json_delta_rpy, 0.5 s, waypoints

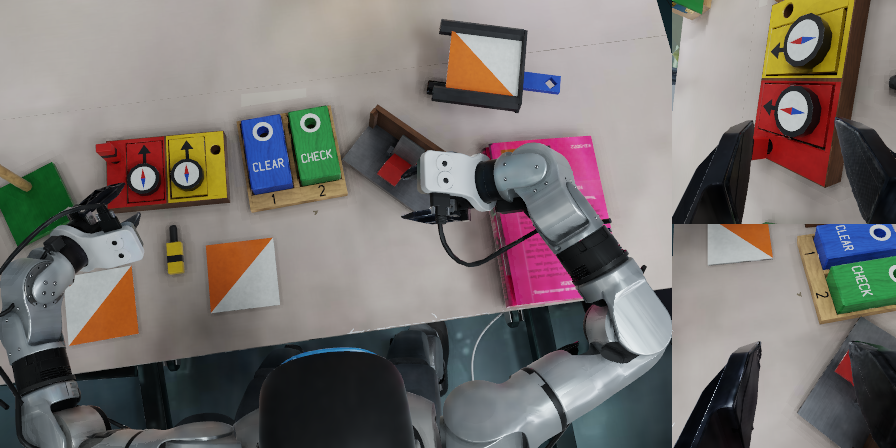R 286 -114 142, 11 75 -65, 99 -12 3, 47. L 329 259 85, 68 -48 -55, -69 -17 -71, 45. Camera 81 0 921, 22 -2 -97, -10 -100 0

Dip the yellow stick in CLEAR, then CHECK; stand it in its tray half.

{"right": {"position": {"x": 0.0, "y": 0.1, "z": 0.0}, "grip": 0.57}, "left": {"position": {"x": -32.8, "y": -12.7, "z": -5.3}, "rotation": {"roll": 25.5, "pitch": 7.1, "yaw": -24.4}}}
